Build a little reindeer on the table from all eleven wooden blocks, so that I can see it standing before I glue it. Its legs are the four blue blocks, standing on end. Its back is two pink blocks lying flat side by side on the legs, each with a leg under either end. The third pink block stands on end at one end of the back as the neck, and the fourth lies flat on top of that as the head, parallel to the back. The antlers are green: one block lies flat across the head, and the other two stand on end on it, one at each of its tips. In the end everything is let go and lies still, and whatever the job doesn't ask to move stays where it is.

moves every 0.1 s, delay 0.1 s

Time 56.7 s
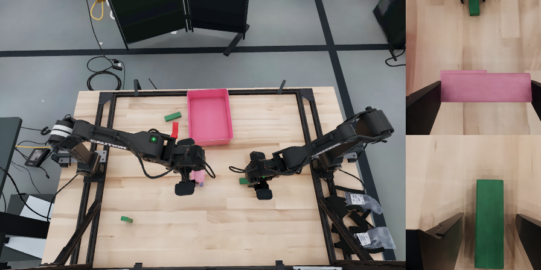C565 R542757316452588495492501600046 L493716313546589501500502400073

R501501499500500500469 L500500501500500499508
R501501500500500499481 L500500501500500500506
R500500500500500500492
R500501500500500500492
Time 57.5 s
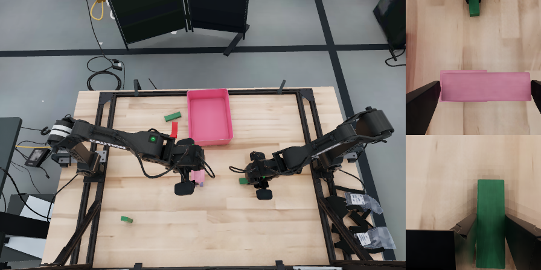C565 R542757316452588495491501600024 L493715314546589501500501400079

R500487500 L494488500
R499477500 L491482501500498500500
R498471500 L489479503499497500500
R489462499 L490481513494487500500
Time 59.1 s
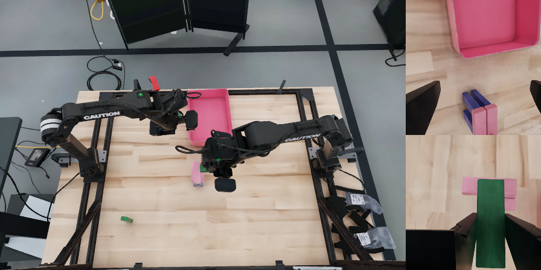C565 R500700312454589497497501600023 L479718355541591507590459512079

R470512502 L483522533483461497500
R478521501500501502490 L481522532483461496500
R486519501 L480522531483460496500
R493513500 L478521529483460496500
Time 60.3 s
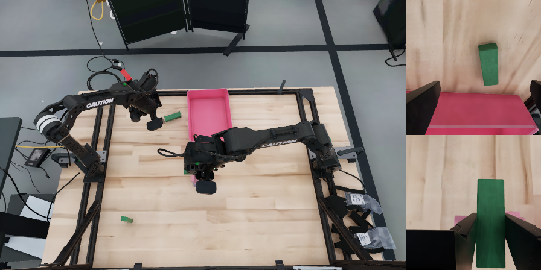C565 R490710312452588498499502600023 L455743385541590513474498597079

L501519506497492499500
L502511503499497499500
L500504501
hold
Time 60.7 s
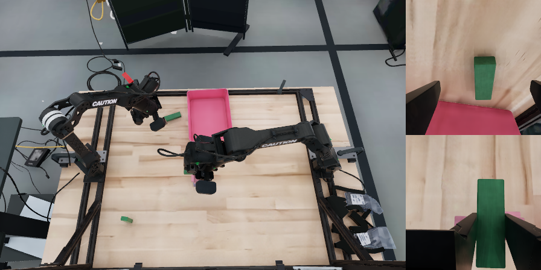C565 R490710312452588498499502600023 L455747387541590513467501595079

hold
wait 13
R501501501 L504505502500499500466
R501502501499500501490 L508511504500499501466
R500505501 L510516505500499500477
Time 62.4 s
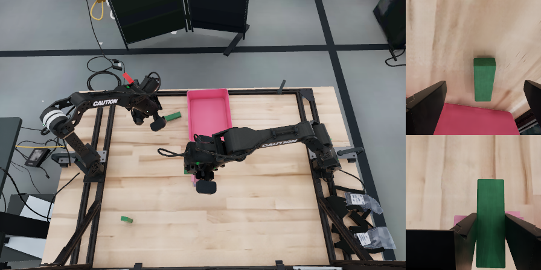C565 R490710313452588498499502600024 L457750387541590513467501594050

R500506500 L510519505500500500495
R500505499 L508517503
R500504500 L506513502
R499503500 L503506502
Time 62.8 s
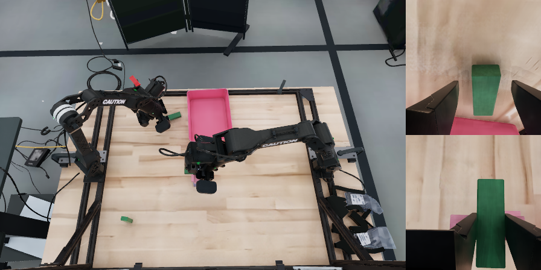C565 R490712313452587498499502600024 L460756388541590513467501594046

L501503501
hold
hold
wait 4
R500500500500501500514 L500499500500500500469
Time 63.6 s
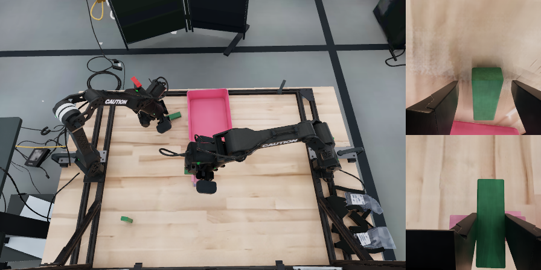C565 R490712313451587498499502600024 L460757389541590513467501594046

R500500500500501500511 L501499500500500500469
R500501500500500500507 L499500500500500500481
L499500500500500500492
L500500499500500500492
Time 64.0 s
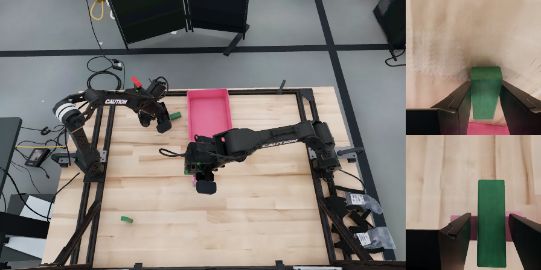C565 R490712313451587497499502600034 L460757389541590513467501594023

L500500500500500500492
R502496501 L500492500
R504493500 L500485500
R506488499 L500475499501501500490
R507486499 L500469498501502500490
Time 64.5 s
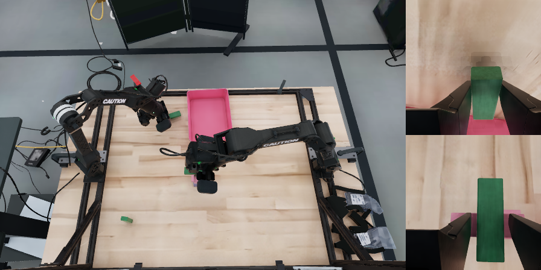C565 R491710313452587497499502600034 L460751389541590513467501594023

R510482499 L497462485507511500490
R512479500 L495459471512521501490
R519475501500499504500 L492464461517529502490
R523472502499498508500 L490469459520532502490
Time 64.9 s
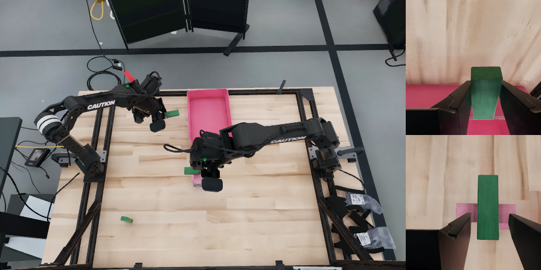C565 R497702313450587497499503600034 L459736379544589515491487599023

R529477503499497513500 L491476460522535502490
R532483504499496516500 L494478462523536502490
R534491504499496517500 L500480468525537501490
R536497505499497516500 L505480471525537501490
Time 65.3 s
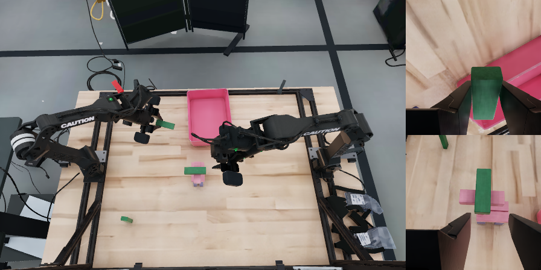C565 R509694315434574493494504600034 L457726364551584519540458582023

R537503504499497516500 L514479476526537501490
R538507504500497516500 L521478478527536501490
R533511504500497514500 L527476480528535500490
R529513503500497513500 L531475481527534499490
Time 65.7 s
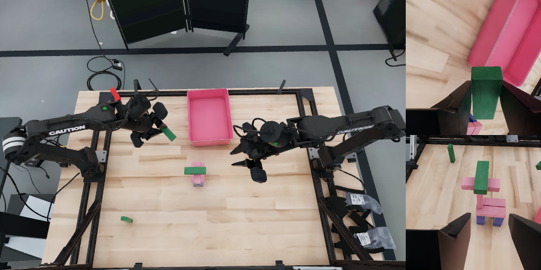C565 R523696317420558489489503599034 L465718355560577520571437532023

R522512502501498510500 L534474480527532499490
R518510501501499508500 L535474478528531498490
R514509501500499506500 L535473475528530498490
R512509502500499505500 L534473474528530497490
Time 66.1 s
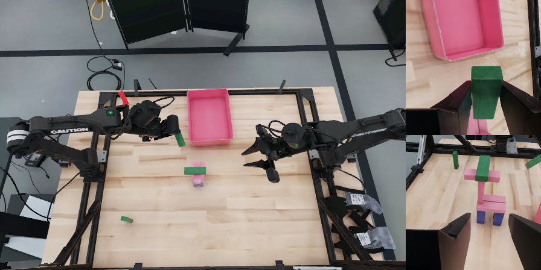C565 R531700318413548487486502599034 L479708347570569518571435474023

R507505501500499503500 L531472469529529496490
R503502500 L527473467530528496490
L520473463531527495490
L515472462531527495490
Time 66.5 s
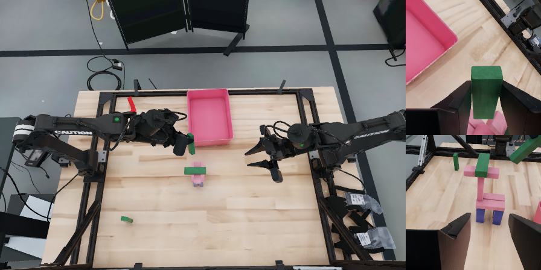C565 R533701318412546487486501599034 L490698334580558514547453425023

L509474461531526494490
L505474461531525493490
L505485466527521493490
L507493471523518493490
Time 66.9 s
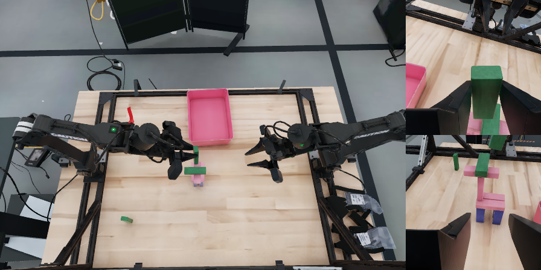C565 R533701318412546487486501599034 L493688318588547505512489401024

L510506484514510496490
L513513491507505498490
L511514498
L509511499
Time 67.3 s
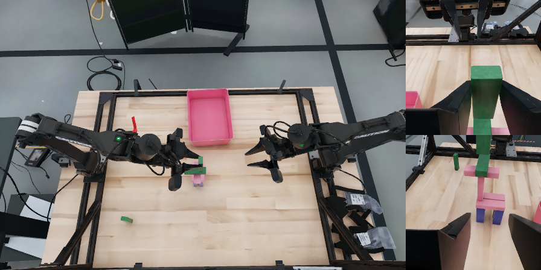C565 R533701318412546487485501599034 L498692314590543502502501400024

L505506500
L501503500
hold
hold
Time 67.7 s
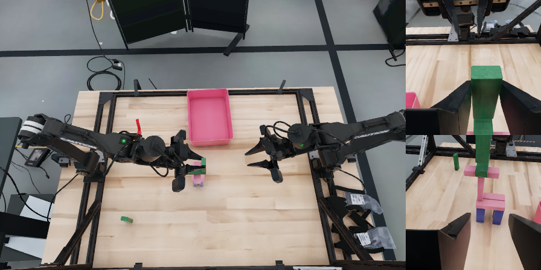C565 R533701318412546487485501599034 L499693314590543502502501400023

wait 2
L500502501
L500504500
L500506499
L500507499
L500505500
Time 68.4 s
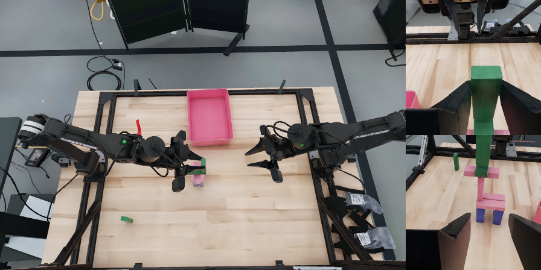C565 R533701318412546487485501599034 L499695314590543502502501400023

L500505500
L500503500
hold
hold
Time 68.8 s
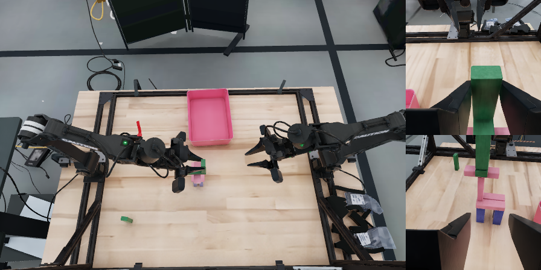C565 R533701318412546487485501599034 L499696314590543502502501400024

hold
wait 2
L500500500500499500522
L500500500500499500522
L500500500500500500517
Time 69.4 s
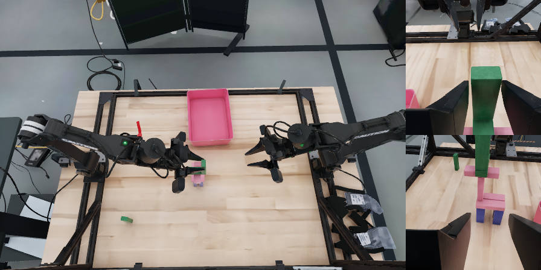C565 R533701318412546487485501599034 L499696314590543503502502400042

hold
hold
hold
hold
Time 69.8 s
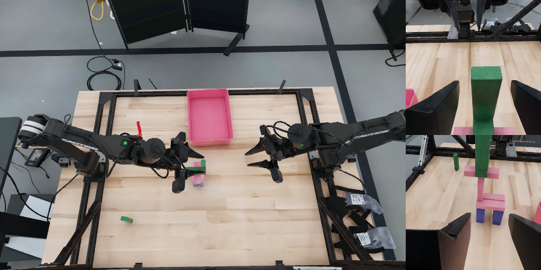C565 R533701318412546487485501599034 L499697314590543502502502400045

L496499500
L491496500
L485493500
L481491501
L474498498504504504500
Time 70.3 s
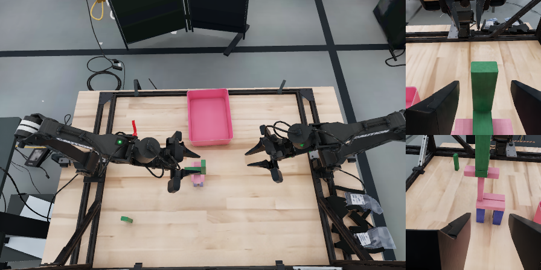C565 R533701318412546487485501599034 L494694314590543502501502400045

L468504494508508507500
L467521487515517512500
L469533483519525516500
L468538481520530518500
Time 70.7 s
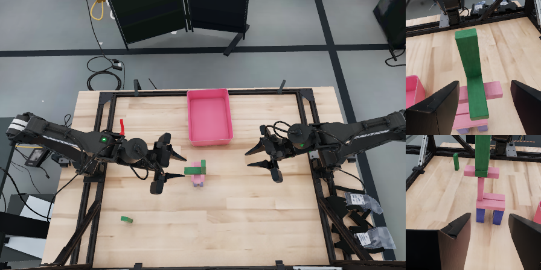C565 R533701318412546487485501599034 L481700309582557492479517404045

L466536480519532518500
L462531481516534516500
L459526482514535516500
L454523482510536515500
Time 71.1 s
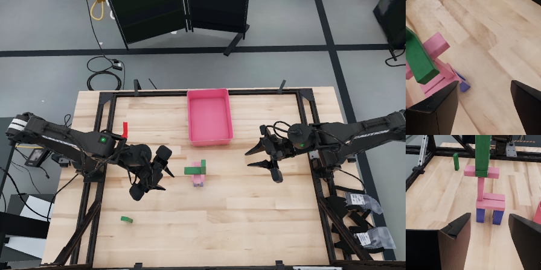C565 R533701318412546487485501599034 L466713301557578473433525430045

L452520483507537514500
L449520484503537513500
L449520485500536512500
L450522484497533510500
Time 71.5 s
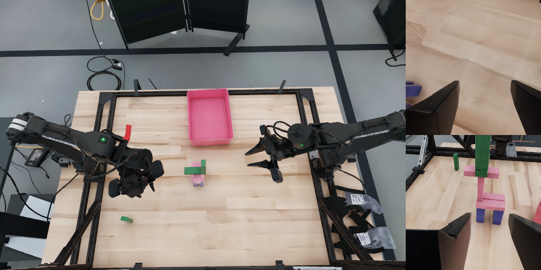C565 R533701318412546487485501599034 L446721294524587457404513473045

L452523483494531509500
L464523484494523506500
L474523485495516504500
L485520487497508502500
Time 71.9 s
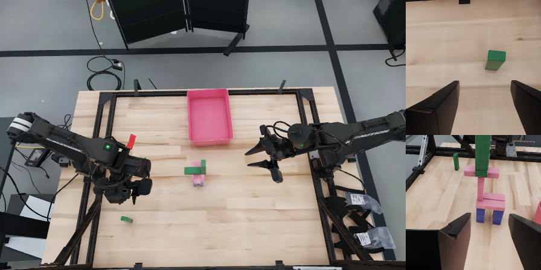C565 R533701318412546487485501599034 L431730288499584446400503506045

L492516489498504501500
L497509494
L499503498
hold
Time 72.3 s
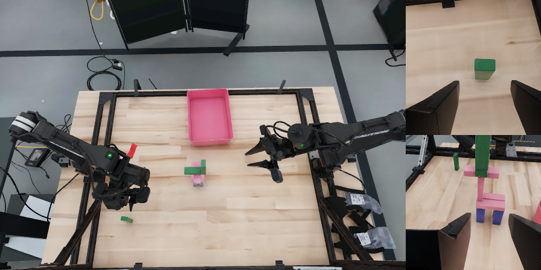C565 R533701318412546487485501599034 L429734285497583445400502509045

hold
L500505497501501500500
L499509494501503500500
L498515491500503500500
L498518489500503501500
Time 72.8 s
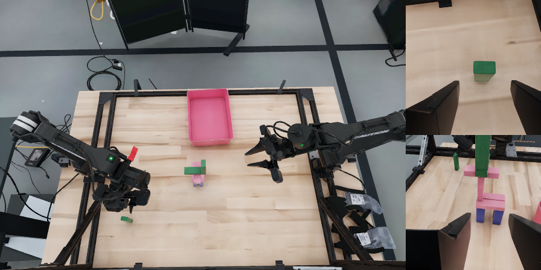C565 R533701318412546487485501599034 L428737283495584445401502512045

L498517489
L499514490
L499511493
L499509494
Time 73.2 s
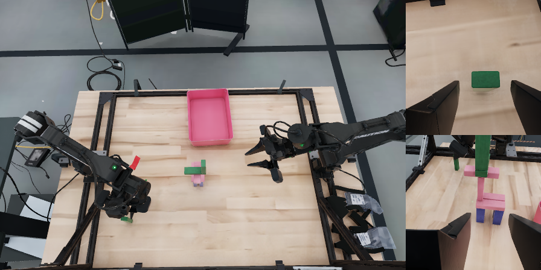C565 R533701318412546487485501599034 L428743279493584445401501514045

L500505497
L500502499
hold
hold
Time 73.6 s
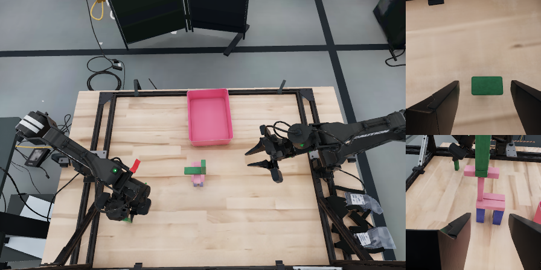C565 R533701318412546487485501599034 L428744278493584446401501514045

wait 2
L500500500500499500470
L500500500500499500470
L500500501500500500481
L500501501500500500492
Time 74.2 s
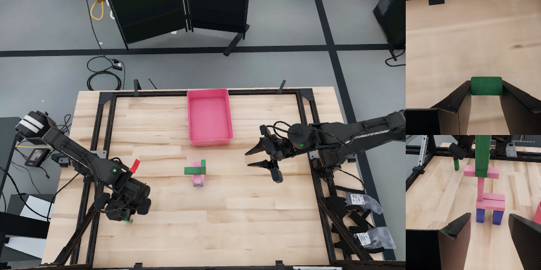C565 R533701318412546487485501599034 L428744278494584446401501513023

L500500500500500500492
L499500500500500500492
L500492500
L500486500
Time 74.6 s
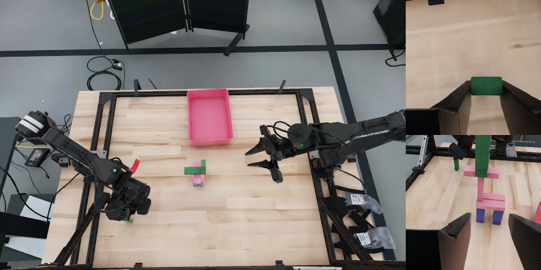C565 R533701318412546487485501599034 L428743278494584445401502513023

L502474500
L503467500500499500490
L519459503503488500490
L533455507506477501490
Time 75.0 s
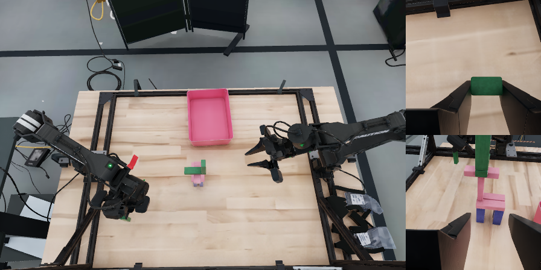C565 R533701318412546487485501599034 L430731278496584446400501509023

L545456512507468501490
L548461515507466501490
L549463518505464500490
L547463521504463500490
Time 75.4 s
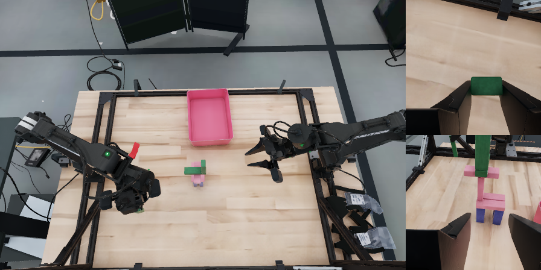C565 R533701318412546487485501599034 L449715284517589459407501463023

L544462525502462499490
L541462527501462498490
L538461529499462497490
L535460531498462496490
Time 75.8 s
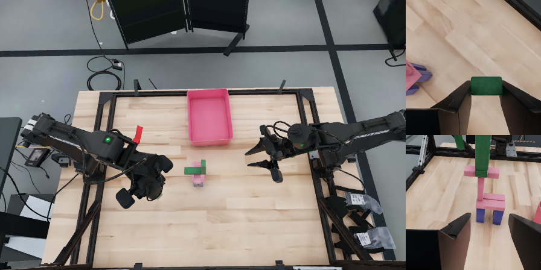C565 R533701318412546487485501599034 L466700295537590476439504421023

L532461534497462495490
L531461536497462494490
L527475533496467494490
L525489528496472494490
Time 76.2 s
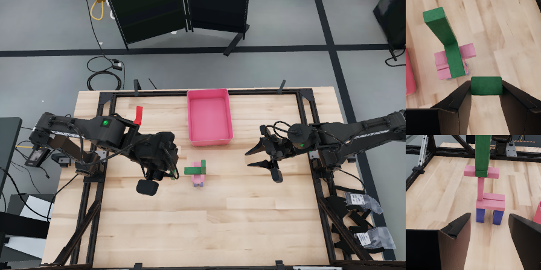C565 R533701318412546487485501599034 L478686309551586496486504401023

L519507516497484496490
L514516507499493497490
L508518502
L506514500
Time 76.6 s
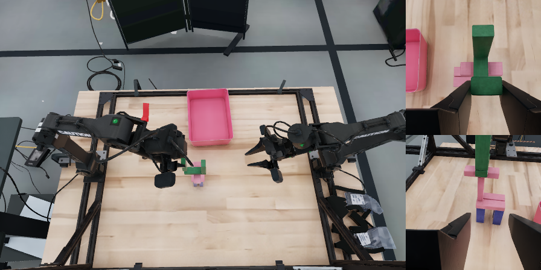C565 R533701318412546487485501599034 L484692314555584502501502400023

L503507500
L501502501
hold
hold
